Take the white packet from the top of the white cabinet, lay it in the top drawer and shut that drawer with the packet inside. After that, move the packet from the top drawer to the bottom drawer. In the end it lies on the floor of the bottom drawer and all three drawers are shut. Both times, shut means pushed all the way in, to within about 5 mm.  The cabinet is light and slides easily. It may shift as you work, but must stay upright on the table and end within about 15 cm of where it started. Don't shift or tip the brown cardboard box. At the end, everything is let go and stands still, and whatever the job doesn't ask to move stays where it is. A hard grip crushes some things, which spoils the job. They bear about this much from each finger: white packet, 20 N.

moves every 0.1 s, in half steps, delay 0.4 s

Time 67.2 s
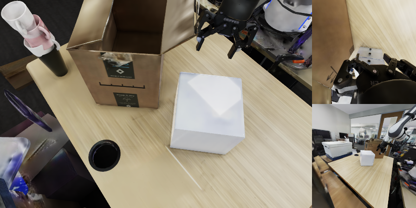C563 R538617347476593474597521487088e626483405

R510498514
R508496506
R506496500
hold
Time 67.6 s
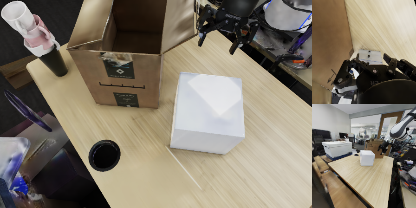C563 R539618350477594476597520486088e630483406

hold
R497502497
R497502497
R497502497
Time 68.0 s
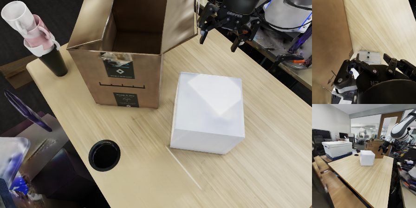C563 R541617352477595477597520486088e632483407

R497502497
R497502497
R497502497
R497502497
R497502497
R497502497
R497502497
R497502497
R497500497
R497500497
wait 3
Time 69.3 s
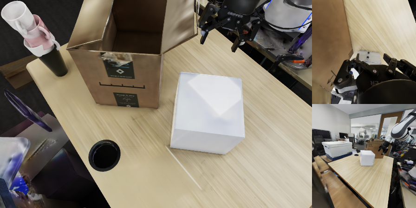C563 R541617352477595477597520486088e632483407

hold
hold
hold
hold
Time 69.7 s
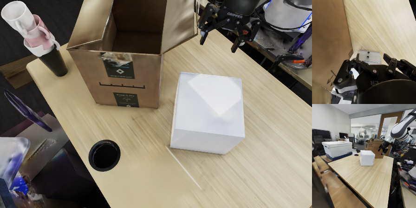C563 R541617351478595477597520486088e632483407

hold
hold
hold
hold
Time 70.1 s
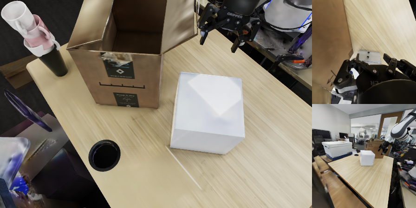C563 R541617351477595477597520486088e632483407

hold
hold
hold
hold
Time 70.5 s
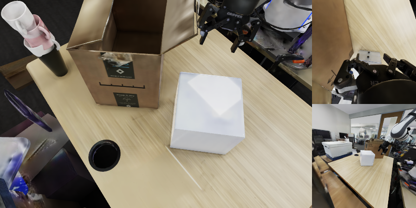C563 R540617351477595477597520486088e632483407

done
